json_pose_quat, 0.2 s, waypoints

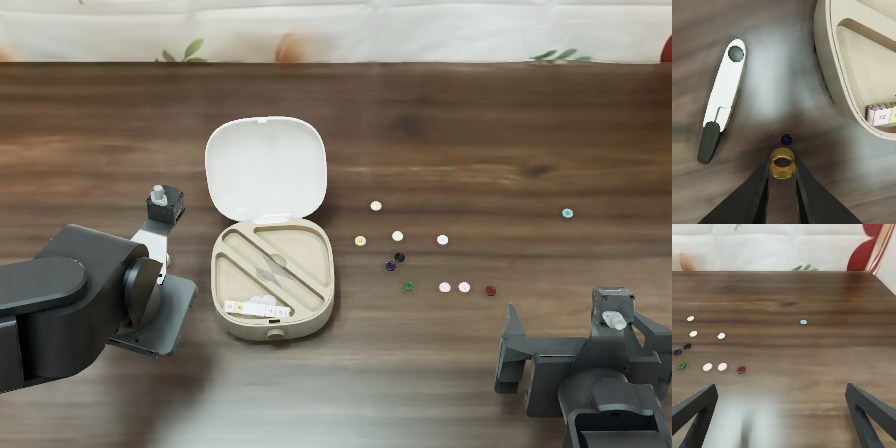R 436 -224 65, 92 1 -39, 1 -100 0, 99. L 437 156 39, 17 -5 -98, -30 -95 -1, 19. Camera 103 -14 770, 52 0 -85, 0 -100 0
{"right": {"position": [0.436, -0.224, 0.065], "rotation": [0.002, -0.833, -0.004, -0.554], "gripper": 0.099}, "left": {"position": [0.437, 0.156, 0.039], "rotation": [0.010, 0.985, -0.150, 0.089], "gripper": 0.019}}

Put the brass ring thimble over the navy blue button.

{"right": {"rotation": [0.002, -0.833, -0.004, -0.553]}, "left": {"position": [0.440, 0.149, 0.035], "rotation": [0.008, 0.985, -0.150, 0.090], "gripper": 0.015}}
